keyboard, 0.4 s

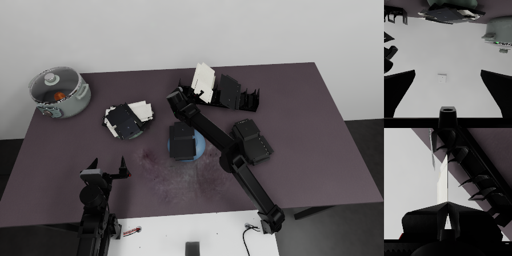R 23 833 682, 40 36 84, -62 78 -4, 0. L -334 803 329, -3 14 99, -100 9 -4, 106. Camera 986, 0 86 51, 100 1 0

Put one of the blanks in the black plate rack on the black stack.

R> d2 r6 w2 j1 x1
